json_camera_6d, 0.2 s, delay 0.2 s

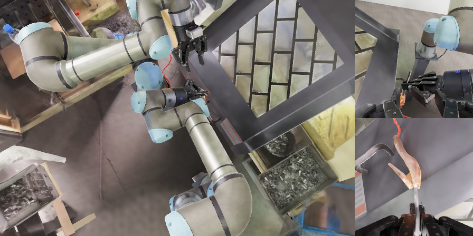R 111 -104 1204, 80 -16 57, -5 -97 -22, 7. L 64 -195 1081, 26 76 59, -85 48 -24, 56. Camera 1730, 0 -16 -99
{"right": {"position": [0.111, -0.104, 1.204], "rotation": [-0.592, -0.149, 0.792, -0.045, -0.975, -0.218], "gripper": 0.007}, "left": {"position": [0.064, -0.195, 1.081], "rotation": [0.465, 0.435, -0.771, -0.845, 0.477, -0.240], "gripper": 0.056}}

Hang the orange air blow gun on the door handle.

{"right": {"position": [0.120, -0.101, 1.221], "rotation": [-0.590, -0.156, 0.793, -0.036, -0.975, -0.218], "gripper": 0.000}, "left": {"position": [0.064, -0.195, 1.081], "rotation": [0.465, 0.436, -0.770, -0.845, 0.477, -0.241], "gripper": 0.056}}
